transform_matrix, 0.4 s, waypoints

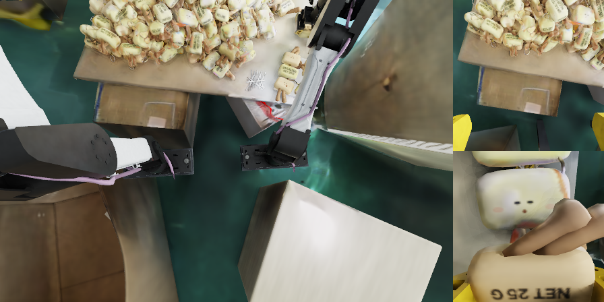R 498 -395 56, 9 -3 -100, -18 -98 2, 66. L 279 233 439, 45 2 -89, 2 -100 -1, 94. Camera -65 -4 736, 15 -4 -99, -7 -100 3
right matrix: 0.980 -0.177 0.087 0.498 -0.174 -0.984 -0.032 -0.395 0.092 0.016 -0.996 0.056; gripper: 0.066
left matrix: 0.892 0.023 0.451 0.279 0.016 -1.000 0.019 0.233 0.451 -0.010 -0.892 0.439; gripper: 0.094

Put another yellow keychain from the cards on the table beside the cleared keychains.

right matrix: 0.988 -0.144 0.051 0.492 -0.143 -0.990 -0.016 -0.390 0.053 0.009 -0.999 0.024; gripper: 0.061
